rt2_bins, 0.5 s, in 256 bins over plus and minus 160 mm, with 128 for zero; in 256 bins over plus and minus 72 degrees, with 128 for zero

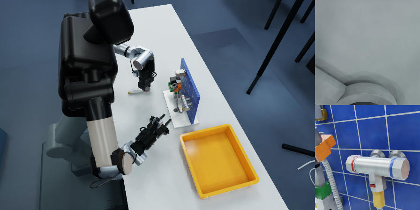R 291 -148 149, 83 55 8, 55 -82 -13, 30. L 254 185 39, 0 0 -100, 85 52 0, 37. Camera 92 -727 1114, 15 57 -81, 97 -26 0

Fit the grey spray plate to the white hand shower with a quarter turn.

0 128 128 128 128 128 128 115 127 127 124 128 128 129 255
